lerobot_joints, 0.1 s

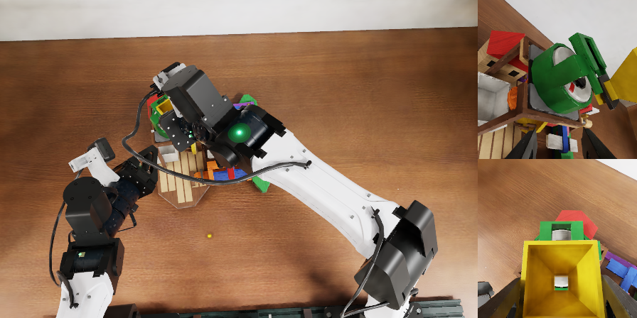R joints 47 110 103 -38 6 7, 378 127 263, 55 44 -71, 61 -79 -1, 50. L joints 2 55 20 15 23 -44, 324 194 200, 88 -36 -31, -1 -66 75, 31. Camera 19 32 914, 37 -2 -93, -4 -100 0
{"right_j1.pos": 46.7, "right_j2.pos": 110.1, "right_j3.pos": 103.4, "right_j4.pos": -37.9, "right_j5.pos": 6.0, "right_j6.pos": 7.3, "right_grip.pos": 53, "left_j1.pos": 2.3, "left_j2.pos": 54.7, "left_j3.pos": 20.4, "left_j4.pos": 15.0, "left_j5.pos": 23.3, "left_j6.pos": -43.8, "left_grip.pos": 33}

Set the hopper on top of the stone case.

{"right_j1.pos": 46.6, "right_j2.pos": 111.8, "right_j3.pos": 105.5, "right_j4.pos": -38.4, "right_j5.pos": 6.0, "right_j6.pos": 7.2, "right_grip.pos": 10, "left_j1.pos": 2.3, "left_j2.pos": 54.7, "left_j3.pos": 20.4, "left_j4.pos": 15.0, "left_j5.pos": 23.3, "left_j6.pos": -43.8, "left_grip.pos": 33}
